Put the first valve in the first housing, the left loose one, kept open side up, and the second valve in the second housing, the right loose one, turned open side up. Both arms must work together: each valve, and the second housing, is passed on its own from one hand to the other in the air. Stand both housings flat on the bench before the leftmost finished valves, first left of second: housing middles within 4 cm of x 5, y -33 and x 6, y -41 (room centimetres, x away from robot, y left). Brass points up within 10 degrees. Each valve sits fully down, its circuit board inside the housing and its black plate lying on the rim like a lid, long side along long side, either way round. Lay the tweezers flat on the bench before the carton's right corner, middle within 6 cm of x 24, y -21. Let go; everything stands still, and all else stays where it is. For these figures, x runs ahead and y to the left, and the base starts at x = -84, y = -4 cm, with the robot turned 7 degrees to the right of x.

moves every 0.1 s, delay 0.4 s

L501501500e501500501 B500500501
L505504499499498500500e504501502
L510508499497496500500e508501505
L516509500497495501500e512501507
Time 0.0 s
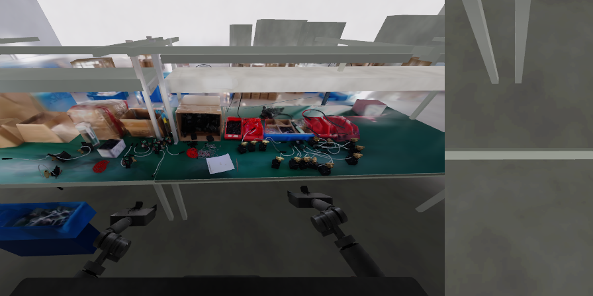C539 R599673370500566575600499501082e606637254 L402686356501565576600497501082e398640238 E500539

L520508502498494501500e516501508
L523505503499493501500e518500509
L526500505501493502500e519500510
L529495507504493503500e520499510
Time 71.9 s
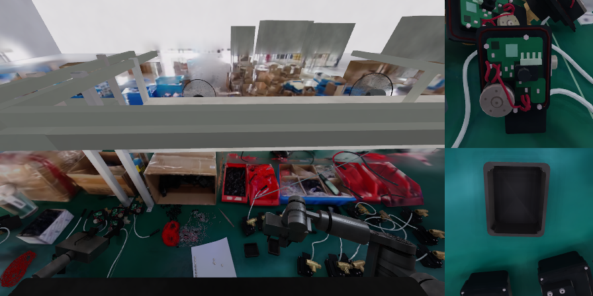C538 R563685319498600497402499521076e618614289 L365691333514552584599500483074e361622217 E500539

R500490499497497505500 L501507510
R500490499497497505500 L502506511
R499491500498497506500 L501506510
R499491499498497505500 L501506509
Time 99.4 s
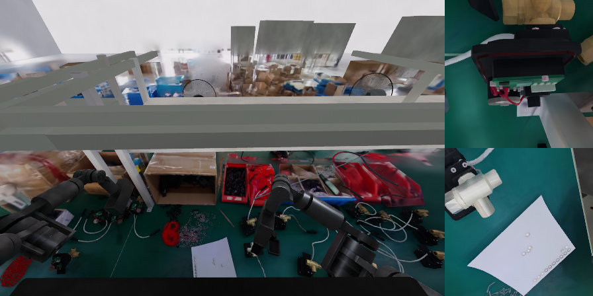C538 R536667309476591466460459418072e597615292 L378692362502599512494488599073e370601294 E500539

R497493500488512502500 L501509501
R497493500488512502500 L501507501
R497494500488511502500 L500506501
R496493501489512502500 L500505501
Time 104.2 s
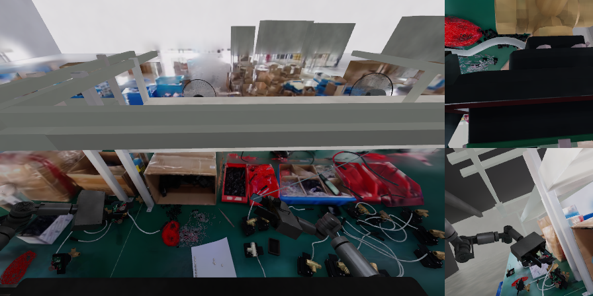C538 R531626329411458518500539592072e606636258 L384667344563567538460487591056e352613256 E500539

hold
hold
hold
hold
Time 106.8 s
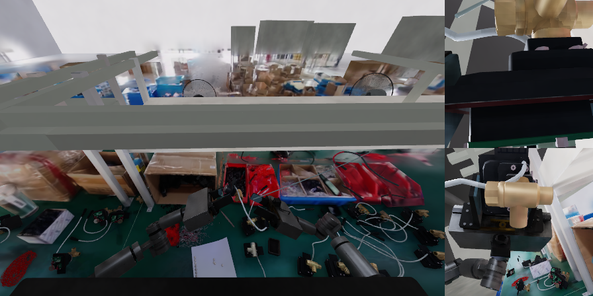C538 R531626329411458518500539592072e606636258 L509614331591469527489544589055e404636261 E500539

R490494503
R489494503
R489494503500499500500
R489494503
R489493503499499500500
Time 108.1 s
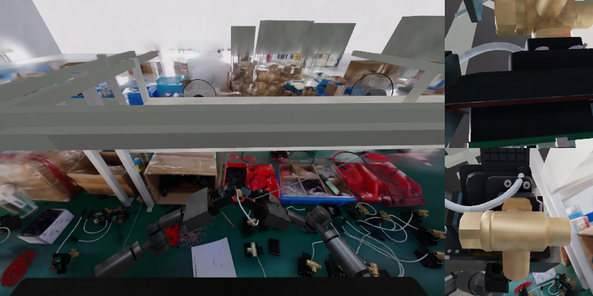C538 R519619332411459518499541591072e600635261 L509614331591469527489544589055e404636261 E500539

R498499500500500500468
R499500500500500500468
R500500500500500500483
R500501500500500500488
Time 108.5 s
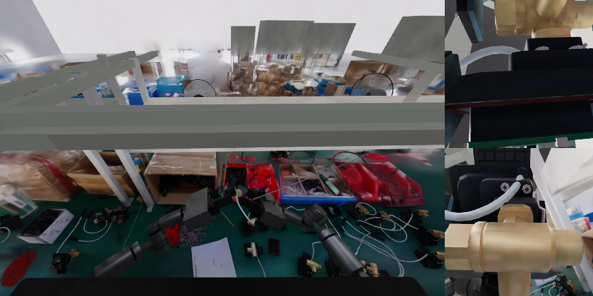C538 R516617333411458517499541591072e599635262 L509614331591468527489544589055e404636261 E500539

R500501500500500500488
R500500500500500500488
L500500500500500500519
L500500500500500500519
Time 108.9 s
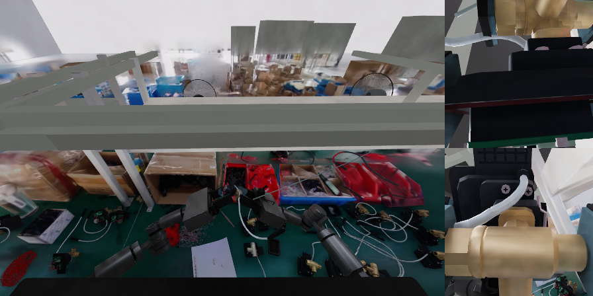C538 R516617333411458517499541591053e598635262 L509614331591468527489544589055e404636261 E500539

L500501500500500500509
hold
hold
hold
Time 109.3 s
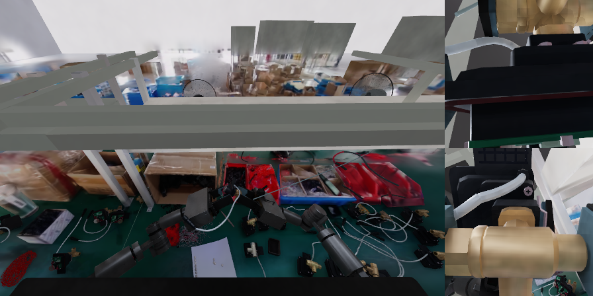C538 R516618333411459517499541591053e598635262 L509613331591468527489544589073e404636261 E500539

R502498500 L498498500
R504496500 L496496499
R506494500 L493494499
R509492500 L491492500
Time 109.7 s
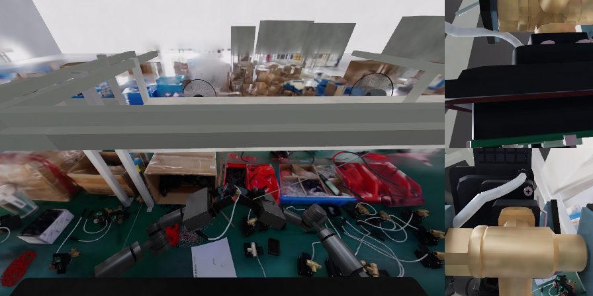C538 R516618333411459517499541591053e599635262 L509613331591468527489544589073e404636261 E500539

R509491500e513499500 L491492500
R509492501e512499501 L491492499
R509493500 L491492499
R509491500 L491492500
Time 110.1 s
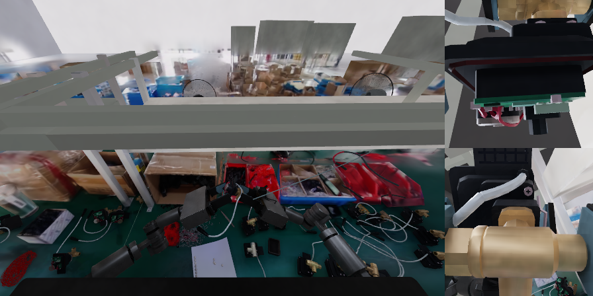C538 R518614333411458517499541591053e601635261 L506610331591468527489544589073e401636261 E500539

R509491500 L491491500
R509492501 L491491499
R507494501 L493494499
R506496500 L495496500
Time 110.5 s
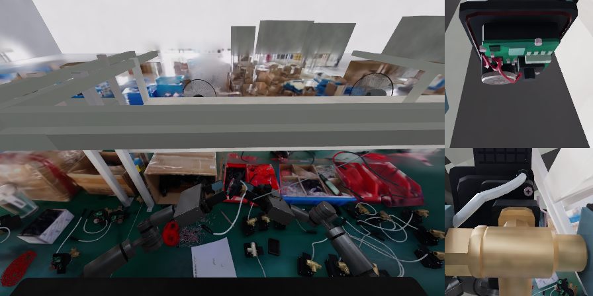C538 R522610333411459517498541591053e605634261 L502606330591468527489544589073e396635261 E500539

R503498500 L497498500
hold
hold
hold
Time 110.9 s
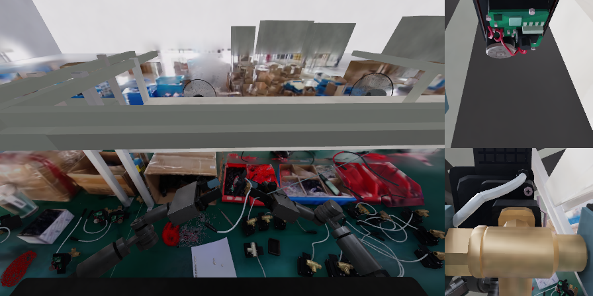C538 R525607333411459517498541591053e607634261 L499603330591468527489544589073e394635262 E500539

hold
hold
hold
hold
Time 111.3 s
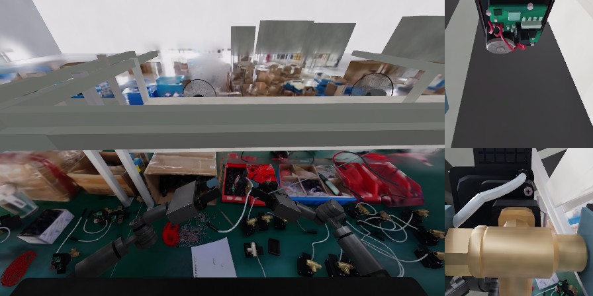C538 R525607333411459517498541591053e608634262 L499603330591468527489544589073e393635262 E500539

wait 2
R497501496502499498490e502499502
R489504487508495492490e505497507
R481511476515491485490e508494514
R477519466521487480490e513490518
R479531458526484475490e516487523
R487544456530481471490e518483525
R500557459533479468490e519480528
R517565466535477466490e521477528
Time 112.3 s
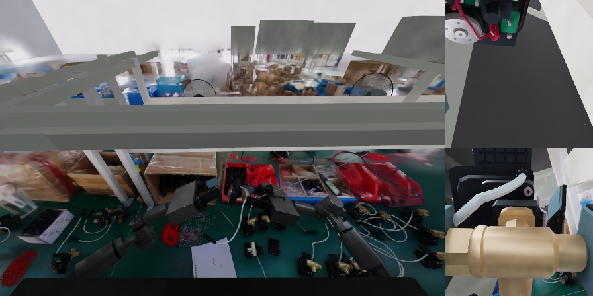C538 R518612323403477497492521597053e612631267 L499603330591468527489544589073e393635262 E500539

R535569476534476464490e520474527
R551567490534476465490e520473525
R563560502532476466490e519472522
R570547512529477468490e518473519
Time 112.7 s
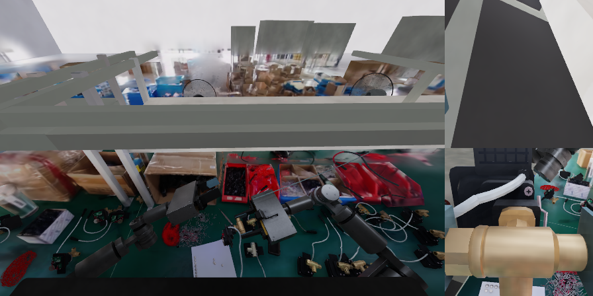C538 R518637304411534468461483590053e619623278 L499603330591468527489544589073e393635262 E500539

R571535518526478470490e516474516
R566523522522481473490e514476513
R559513522518484478490e513479510
R548506519514487482490e511483507
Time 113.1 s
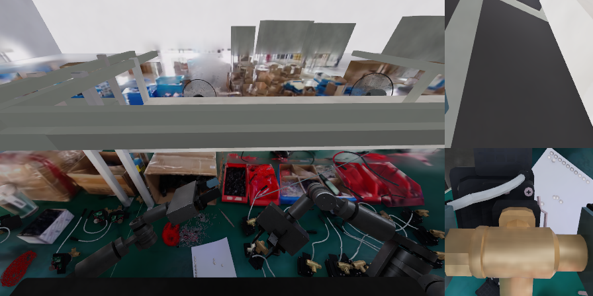C538 R545663304456586473420477556053e627611288 L499603330591468527489544589073e393635262 E500539

R535502514510491487490e507488505
R518500508505495493490e504494502
R507500503502498497490e501498501
hold
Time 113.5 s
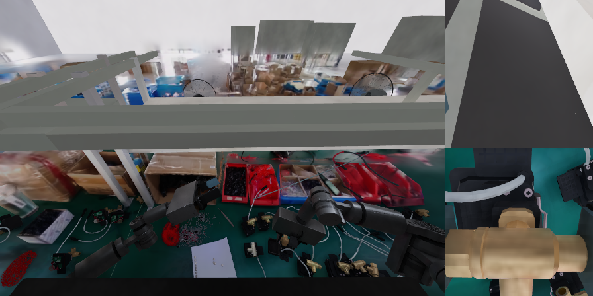C538 R571670313494600495404496529053e632602292 L499603330591468527489544589073e393635262 E500539

hold
hold
hold
R498502501
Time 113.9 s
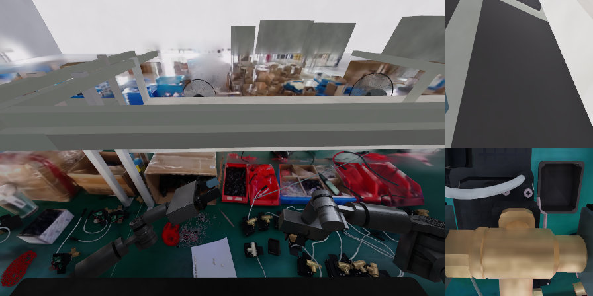C538 R576670315501600499403501524053e634600293 L499603330591468527489544589073e393635262 E500539

R495504501
R493506502
R490507502
R489507502499500501490e488511499
R489508502e488511499
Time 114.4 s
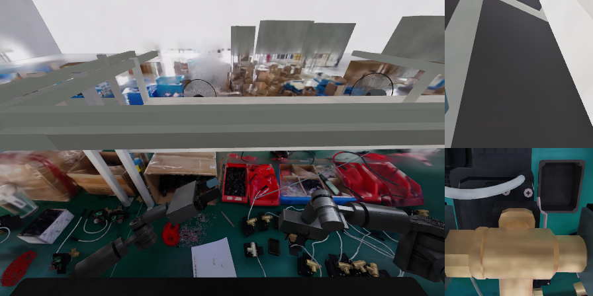C538 R575671316501600500403501524053e633601294 L499603330591468527489544589073e393635262 E500539

R489508502
R490507502
R490508502
R489508502499499500490
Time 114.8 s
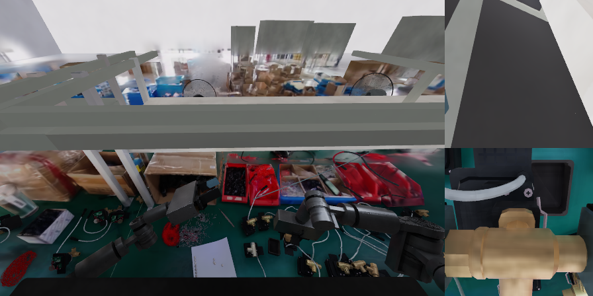C538 R571674317500600499403500524053e629603294 L499603330591468527489544589073e393635262 E500539

R489507502
R490507503
R490508502
R489508502
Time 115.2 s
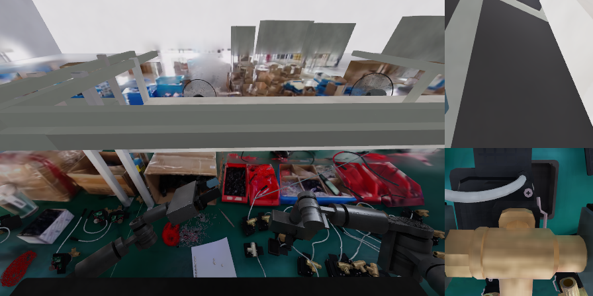C538 R566677318500600498403500524053e624605295 L499603330591468527489544589073e393635262 E500539

R491508502
R494508501
R497509500
R499510500
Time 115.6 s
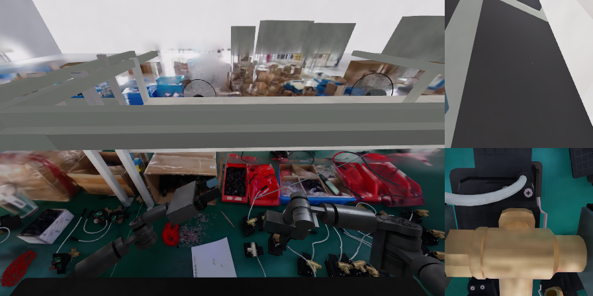C538 R562680319500600498403500524053e620606296 L499603330591468527489544589073e393635262 E500539

R500510500
R500509500
R500509500
R500509499
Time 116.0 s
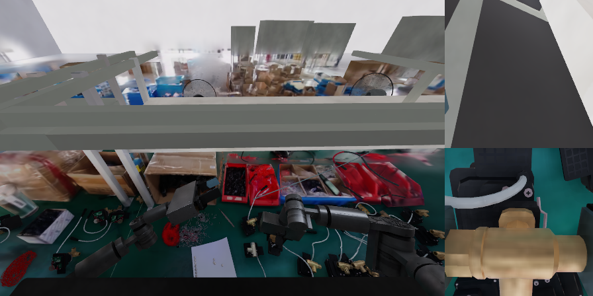C538 R560684319500600498403500524053e618607296 L499603330591468527489544589073e393635262 E500539

R500509499
R500508500
R500506500
R500505500
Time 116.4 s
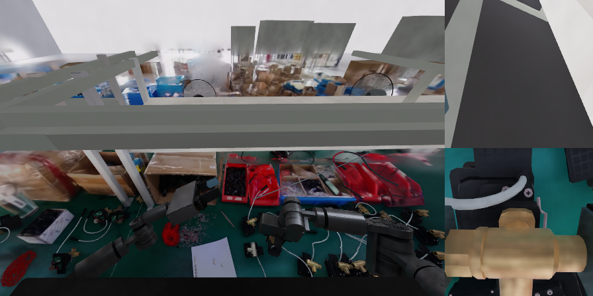C538 R560688319500600498403500524053e617608295 L499603330591468527489544589073e393635262 E500539

R500504500
R500503499
R500502499499500500520
R500501500499500500520
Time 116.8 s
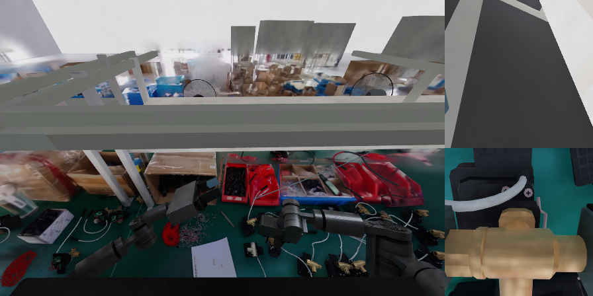C538 R560691319500600498403500524053e616609294 L499603330591468527489544589073e393635262 E500539

R500500501500500500510
hold
hold
hold
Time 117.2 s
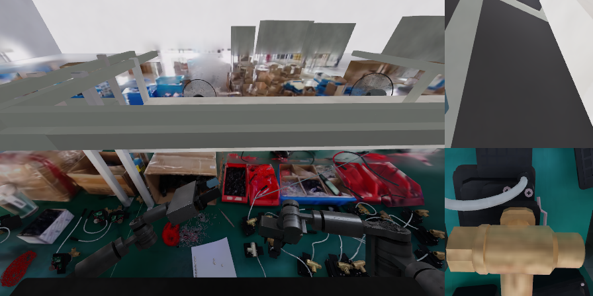C538 R560692319500600497403501524072e616610294 L499603330591468527489544589073e393635262 E500539

R500498500
R500495500
R500491500
R500489500
R500488500
R500488500
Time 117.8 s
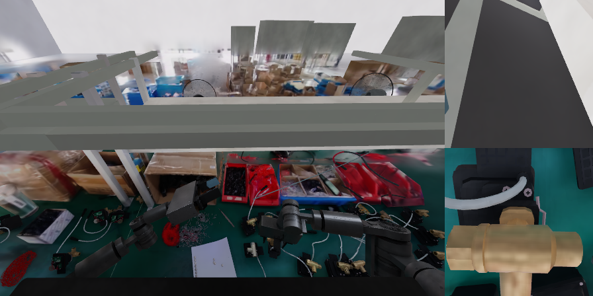C538 R560691319500600497403501523072e616609295 L499603330591468527489544589073e393635262 E500539

R500488500
R500488499
R499489498e501501499
R499489498e501501499
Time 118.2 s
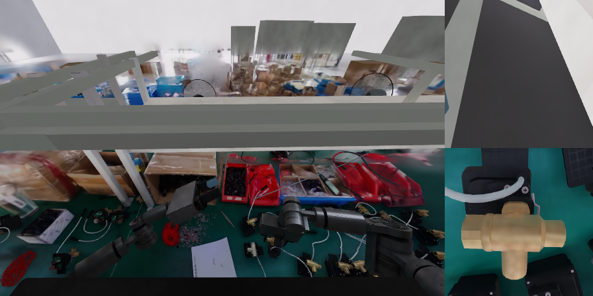C538 R559685319500600497403501523072e617608296 L499603330591468527489544589073e393635262 E500539

R499489498
R499488498
R500488498
R500488498
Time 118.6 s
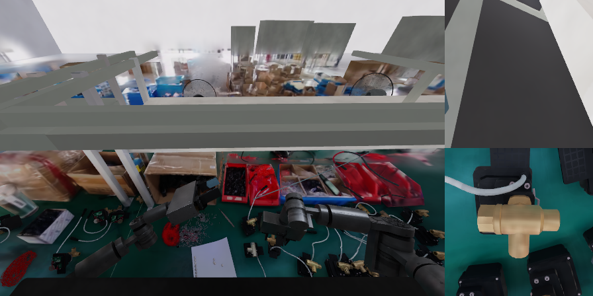C538 R560680318500600497403501523072e618607296 L499603330591468527489544589073e393635262 E500539

R499491498
R499494499
R500497500
hold
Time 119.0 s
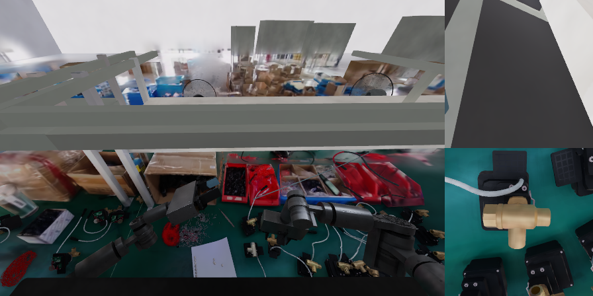C538 R559675317500600497403501523072e618605297 L499603330591468527489544589073e393635262 E500539

hold
hold
hold
hold
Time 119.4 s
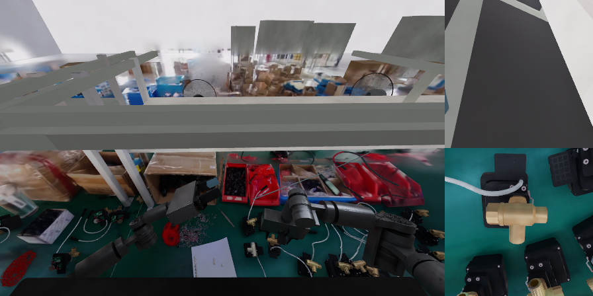C538 R559673317500600497403500523072e618605298 L499603330591468527489544589073e393635262 E500539

hold
hold
hold
hold
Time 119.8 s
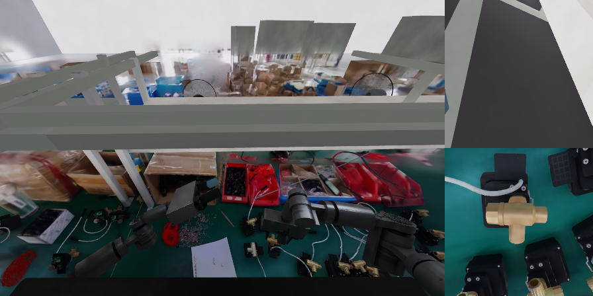C538 R559673317500600497403500523072e618605298 L499603330591468527489544589073e393635262 E500539

hold
hold
hold
hold
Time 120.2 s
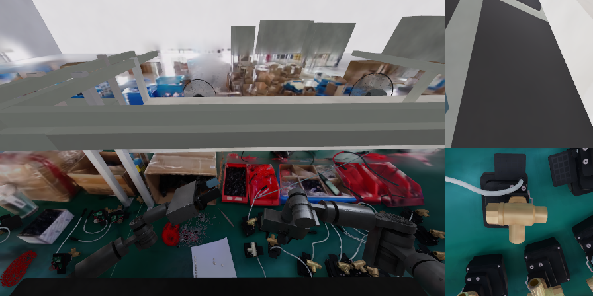C538 R559673317500600497403500523072e618605298 L499603330591468527489544589073e393635262 E500539

done
